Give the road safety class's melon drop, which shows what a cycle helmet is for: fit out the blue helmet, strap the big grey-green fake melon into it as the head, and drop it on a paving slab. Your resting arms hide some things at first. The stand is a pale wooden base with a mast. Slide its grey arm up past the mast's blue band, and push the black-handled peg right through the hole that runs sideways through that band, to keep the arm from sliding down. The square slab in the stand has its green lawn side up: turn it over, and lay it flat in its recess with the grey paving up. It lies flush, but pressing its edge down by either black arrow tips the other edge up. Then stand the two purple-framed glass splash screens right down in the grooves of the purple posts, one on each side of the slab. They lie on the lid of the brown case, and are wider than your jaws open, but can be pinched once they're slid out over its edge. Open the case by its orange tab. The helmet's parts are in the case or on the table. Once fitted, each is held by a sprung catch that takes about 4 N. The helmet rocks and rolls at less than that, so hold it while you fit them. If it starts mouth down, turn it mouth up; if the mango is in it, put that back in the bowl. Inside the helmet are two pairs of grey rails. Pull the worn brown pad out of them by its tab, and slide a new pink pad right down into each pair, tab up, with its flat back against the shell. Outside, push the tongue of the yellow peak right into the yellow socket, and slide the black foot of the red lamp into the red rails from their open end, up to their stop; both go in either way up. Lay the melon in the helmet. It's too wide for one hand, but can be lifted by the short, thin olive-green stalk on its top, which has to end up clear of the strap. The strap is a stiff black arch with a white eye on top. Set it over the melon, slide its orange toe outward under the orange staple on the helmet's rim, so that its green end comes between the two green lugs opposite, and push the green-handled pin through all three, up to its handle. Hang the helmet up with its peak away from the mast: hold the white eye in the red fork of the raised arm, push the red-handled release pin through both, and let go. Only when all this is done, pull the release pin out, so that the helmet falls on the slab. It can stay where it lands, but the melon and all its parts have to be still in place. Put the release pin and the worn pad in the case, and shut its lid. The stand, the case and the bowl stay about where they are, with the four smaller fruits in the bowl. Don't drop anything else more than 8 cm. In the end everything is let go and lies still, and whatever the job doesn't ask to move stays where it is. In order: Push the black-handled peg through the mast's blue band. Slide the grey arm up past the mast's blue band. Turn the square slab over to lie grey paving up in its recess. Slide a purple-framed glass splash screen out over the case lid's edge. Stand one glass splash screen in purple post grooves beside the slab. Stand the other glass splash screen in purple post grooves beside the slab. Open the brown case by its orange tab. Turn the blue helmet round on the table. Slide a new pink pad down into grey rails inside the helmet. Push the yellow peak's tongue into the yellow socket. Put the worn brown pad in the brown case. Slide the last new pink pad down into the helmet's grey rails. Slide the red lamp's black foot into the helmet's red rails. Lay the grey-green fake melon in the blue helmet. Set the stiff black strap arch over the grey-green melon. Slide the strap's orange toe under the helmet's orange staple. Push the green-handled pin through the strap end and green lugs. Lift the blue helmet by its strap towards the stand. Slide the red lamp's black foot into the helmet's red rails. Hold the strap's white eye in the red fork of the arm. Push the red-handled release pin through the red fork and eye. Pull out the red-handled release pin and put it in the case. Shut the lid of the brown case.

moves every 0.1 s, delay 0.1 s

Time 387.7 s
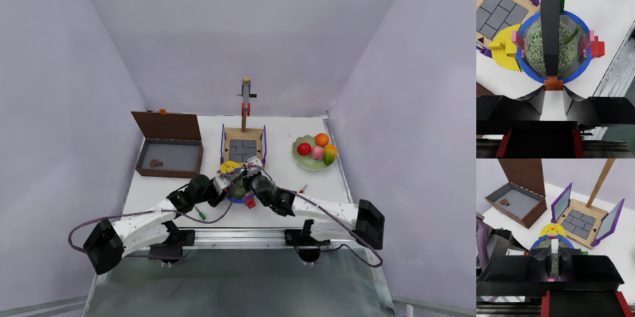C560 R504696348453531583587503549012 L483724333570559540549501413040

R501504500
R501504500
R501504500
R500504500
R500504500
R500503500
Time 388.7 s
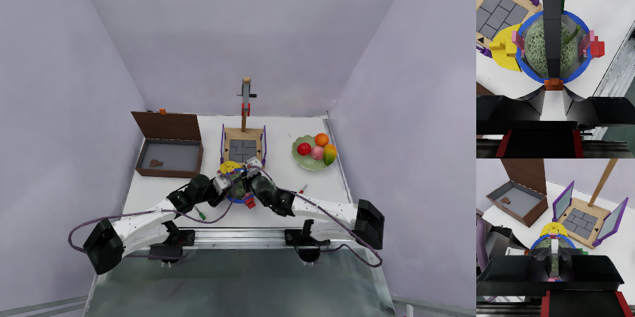C560 R503697347451531582586503550012 L483724333570559540549501413040

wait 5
R500502501
R500503501501500500490
R500506501
R500507501
R500507501501501500490
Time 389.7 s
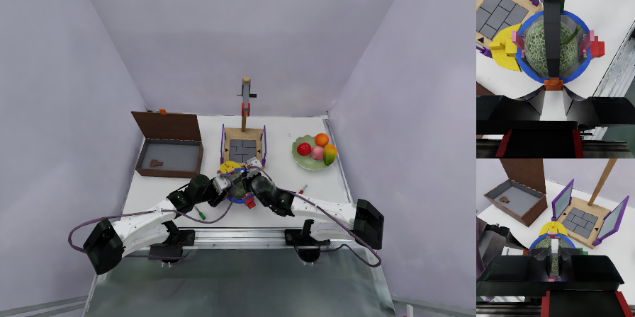C560 R504699347452532582587503550012 L483724333570559540549501413040

R500507501
R499504500
R498502499
R497503497
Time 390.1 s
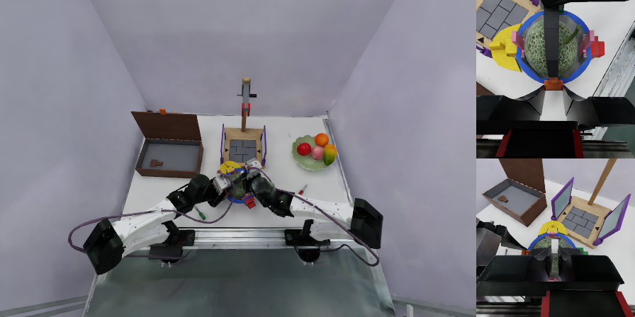C560 R504701348452531582587503549012 L483724333570559540549501413040

R495503496
R495503496
R494503495
R492503494
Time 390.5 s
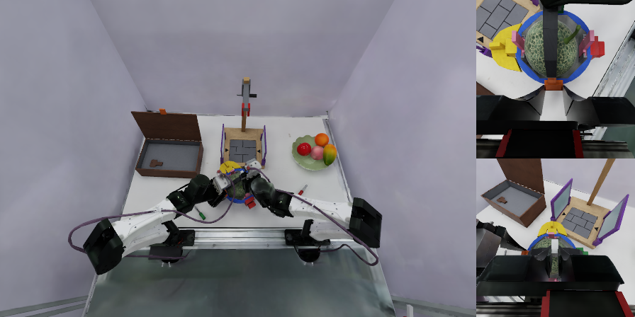C560 R504701348454530583588503548012 L483724333570559540550500413040

R491503493499498499490
R491503493
R492503493498498499490
R492503493498497499490
